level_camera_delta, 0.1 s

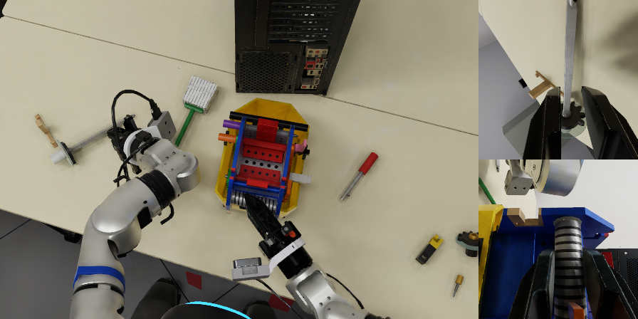R 16 774 195, -59 -2 81, 0 -100 -2, 21. L -241 900 353, -67 59 45, 27 76 -59, 17. Camera 942, 0 95 32, 100 0 0

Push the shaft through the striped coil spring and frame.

R500500500500500500479 L500498499500500500499
